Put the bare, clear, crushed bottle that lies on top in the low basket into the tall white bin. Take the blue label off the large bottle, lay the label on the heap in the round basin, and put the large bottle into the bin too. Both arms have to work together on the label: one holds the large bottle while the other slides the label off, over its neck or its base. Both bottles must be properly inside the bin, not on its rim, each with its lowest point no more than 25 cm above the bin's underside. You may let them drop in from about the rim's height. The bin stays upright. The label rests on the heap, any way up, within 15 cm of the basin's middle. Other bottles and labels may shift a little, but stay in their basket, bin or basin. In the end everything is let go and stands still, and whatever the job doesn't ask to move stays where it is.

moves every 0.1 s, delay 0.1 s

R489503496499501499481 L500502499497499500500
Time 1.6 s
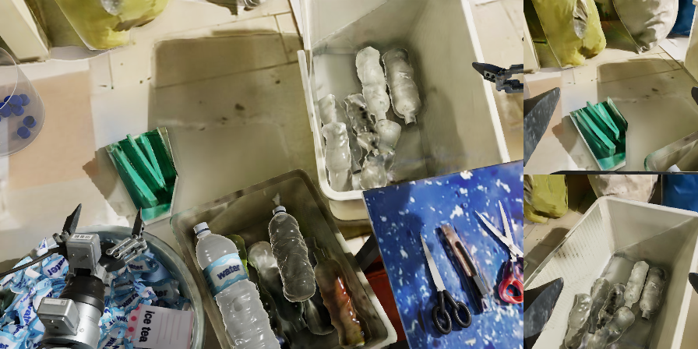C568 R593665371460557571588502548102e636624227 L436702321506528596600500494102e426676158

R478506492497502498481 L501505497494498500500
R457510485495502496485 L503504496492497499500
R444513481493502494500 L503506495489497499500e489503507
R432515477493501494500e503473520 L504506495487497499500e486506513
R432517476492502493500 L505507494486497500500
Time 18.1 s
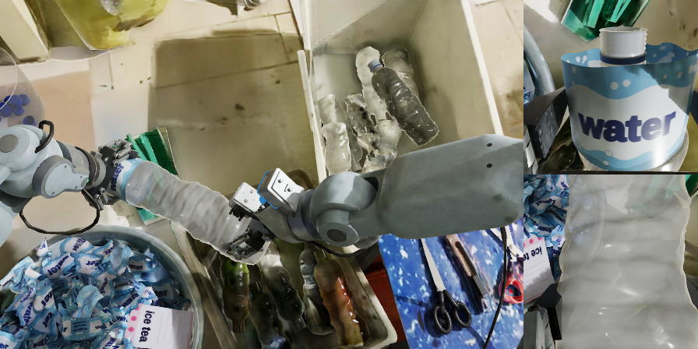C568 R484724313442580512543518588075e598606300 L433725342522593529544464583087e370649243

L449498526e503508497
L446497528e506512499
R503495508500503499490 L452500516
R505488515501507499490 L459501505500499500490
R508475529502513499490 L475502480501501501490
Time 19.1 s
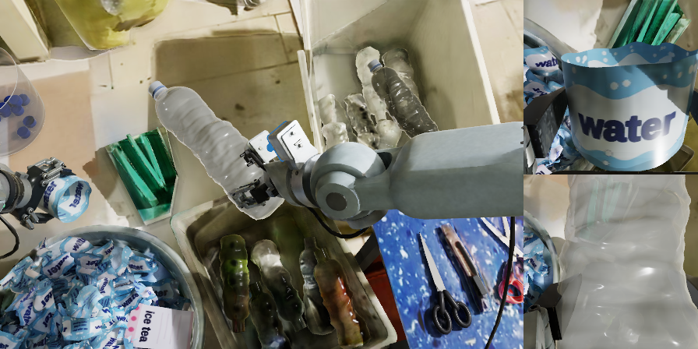C568 R495705337458582538578512562074e605599294 L408726326520593530546464581087e362638220

R532465545503520498490 L517504432500503501490e487449461
R542472544504519498490 L516505431500504501490e491439470
R553484536503517498490 L516507434500504501490
R557491529502514498490 L514509435499503501490
R562498524501513498490 L513518442498503500490
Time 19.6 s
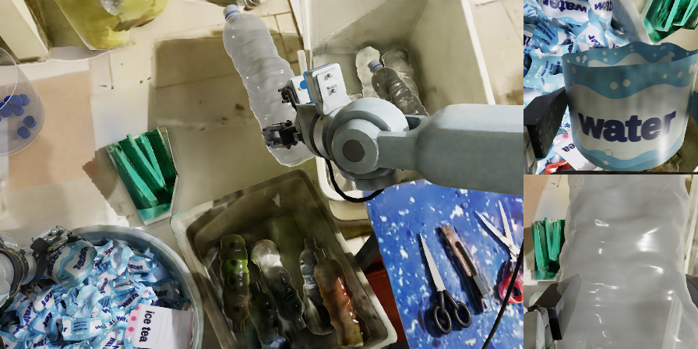C568 R517694356475582552593506535074e611595287 L414728296519593532550463578087e357614207

R562500523501512498490 L510525451498502500490
R563501522501512498490 L507529464
R563500522501512498490 L505530473
R563502522501511498490 L503530483
R563504523501511498490 L501530487
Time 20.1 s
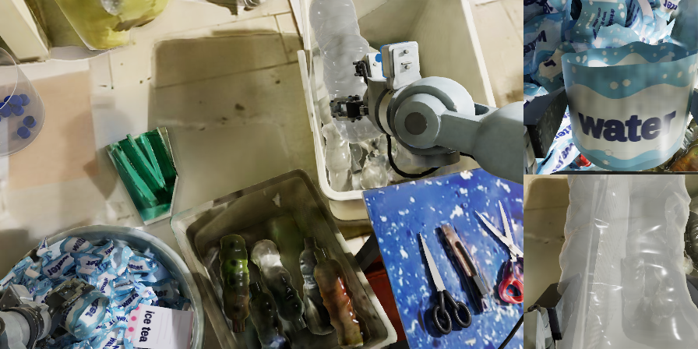C568 R548695367489582556599503515074e621597275 L418741280520593530552464578087e357608207

R558518522500509498490 L500525491
R553531521500508498490 L500522492
R541542514500505499490 L499512496
R530546510 L499505498
R519537505
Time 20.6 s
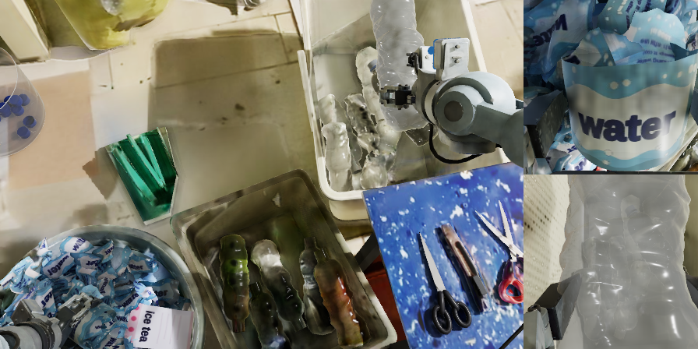C568 R570709376496581558600501505074e623601273 L418749277520593530551464578087e357616207

R513527503
R505512503
R502505501
hold
hold
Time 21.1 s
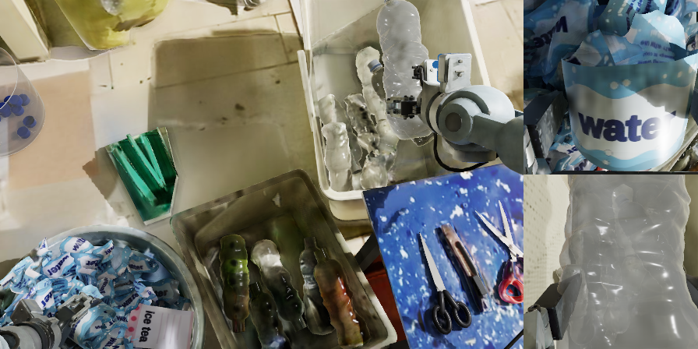C568 R573716377497582558600501505074e622603275 L418749277520593530551464578087e357616207

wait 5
R500500500500500499528 L500500500500500500516
R500500500500500499528 L500500500500500500516
R500500500500500500523 L500500500500500500514
R500500499500500500507 L500500500500500500505
hold
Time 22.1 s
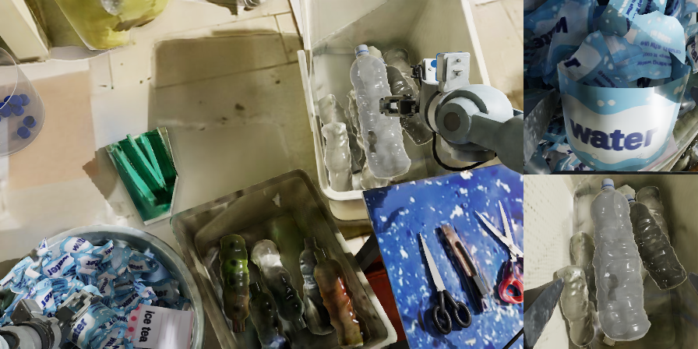C568 R573716378497582558600500505101e622603275 L418749277520593530551464578101e357615207

hold
hold
R501487498 L498490497
R500474497 L496479495
R499457497 L495462490
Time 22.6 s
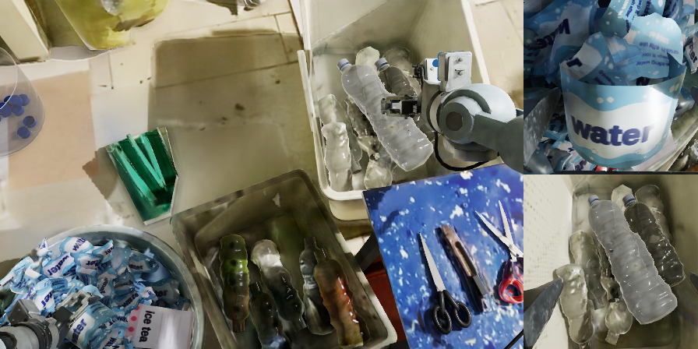C568 R574712376498582557600499505101e623602273 L416746276519593530551464578101e358607208

R497446497 L495451486
R497453499 L494451485
R496465500 L496455486
R498483499 L498466489
R498492501 L499476493
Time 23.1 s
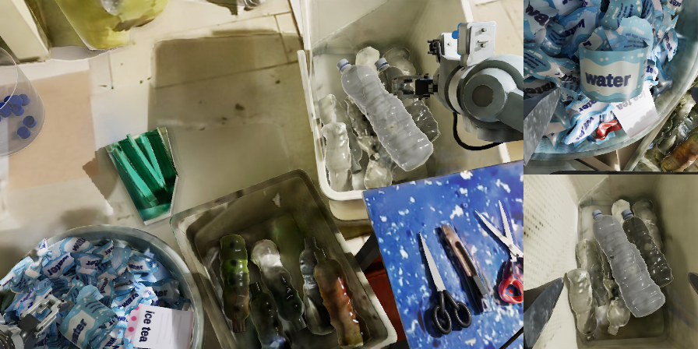C568 R573694375497582558600500505101e627599265 L413724270519593530551464578101e363580210

L501488496e506490489
L501496499e501500490
L502499500
hold
hold
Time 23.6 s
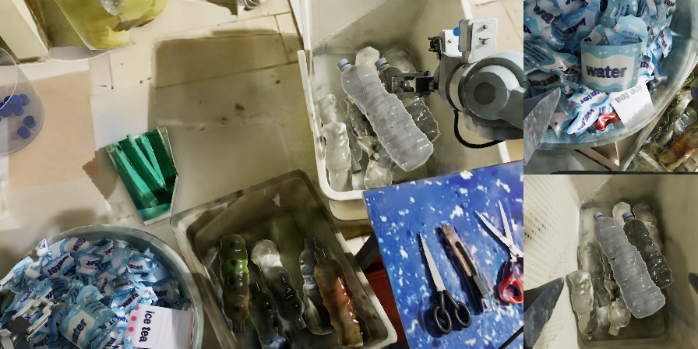C568 R573694375497582558600500505101e627599265 L413721270519593530551464578101e366574208

hold
hold
hold
hold
hold
hold
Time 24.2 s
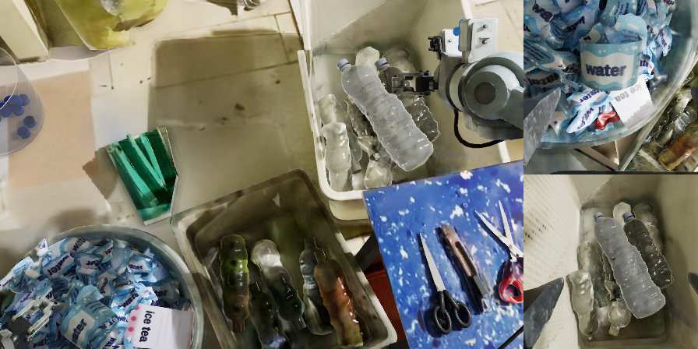C568 R573694375497582558600500505101e627599265 L413721270520593530551464578101e366574208

hold
hold
hold
hold
hold
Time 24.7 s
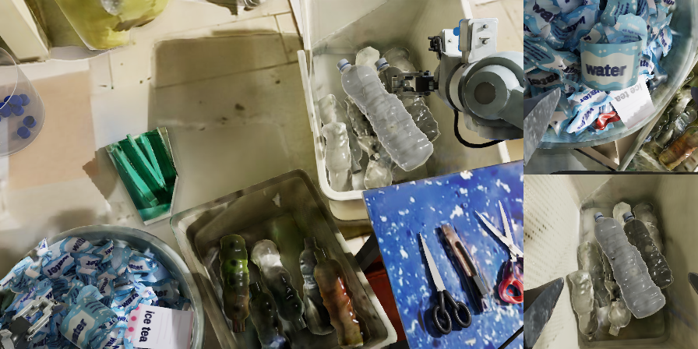C568 R573694375497582558600500505101e627599265 L413721270520593530551464578101e366574208

hold
hold
hold
hold
